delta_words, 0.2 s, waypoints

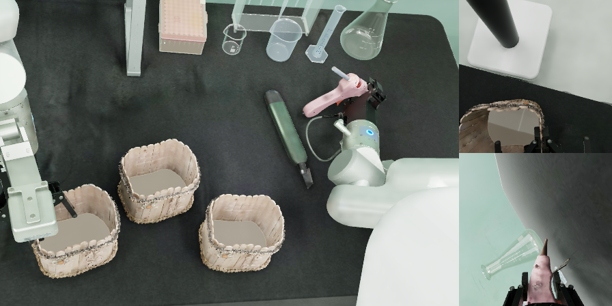R 408 812 629, 26 35 90, -47 86 -20, 34. L -102 756 294, 17 91 -38, -91 -1 -42, 3. Camera 868, 17 85 50, 98 -20 0

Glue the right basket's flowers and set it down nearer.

R down 10 tipaway 0 close 34 L up 1 tipaway 0 close 3
